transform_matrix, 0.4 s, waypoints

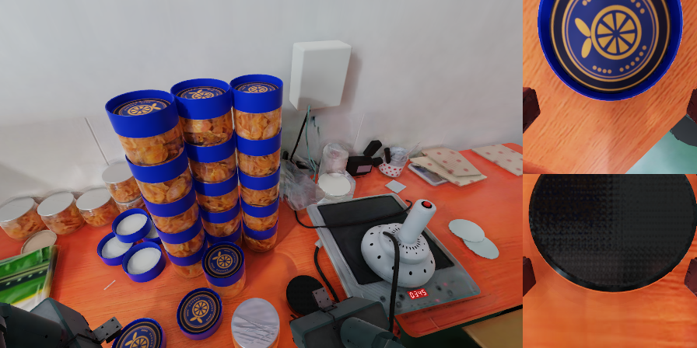R 615 -115 19, 52 18 -83, 33 -94 0, 86. L 518 268 63, 12 -10 -99, -62 -79 0, 86. Base. Camera 388 -1 596, 77 0 -64, 0 -100 0
right matrix: 0.787 0.328 0.522 0.615 0.272 -0.945 0.183 -0.115 0.554 -0.002 -0.833 0.019; gripper: 0.086
left matrix: 0.777 -0.618 0.117 0.518 -0.611 -0.786 -0.098 0.268 0.152 0.004 -0.988 0.063; gripper: 0.086
base: 0.000 0.000 0.000

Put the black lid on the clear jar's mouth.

right matrix: 0.786 0.323 0.527 0.624 0.268 -0.946 0.181 -0.112 0.557 -0.001 -0.830 0.017
left matrix: 0.728 -0.654 0.204 0.514 -0.627 -0.756 -0.187 0.271 0.276 0.008 -0.961 0.084
